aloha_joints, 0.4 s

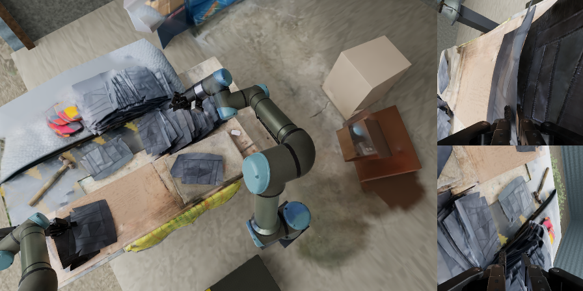R joints 73 -73 97 -134 -44 28, 708 -258 282, 44 63 -64, 36 53 77, 21. L joints 98 -50 85 -95 -137 24, 589 409 64, -24 -77 -59, -8 62 -78, 9. Camera 18 6 1372, 34 -26 -91, -61 -79 0
[1.717, -0.874, 1.485, -1.666, -2.394, 0.418, 0.10, 1.276, -1.270, 1.685, -2.346, -0.768, 0.481, 0.24]

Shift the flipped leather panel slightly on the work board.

[1.734, -0.934, 1.503, -1.595, -2.500, 0.447, 0.01, 1.276, -1.270, 1.685, -2.346, -0.768, 0.481, 0.25]
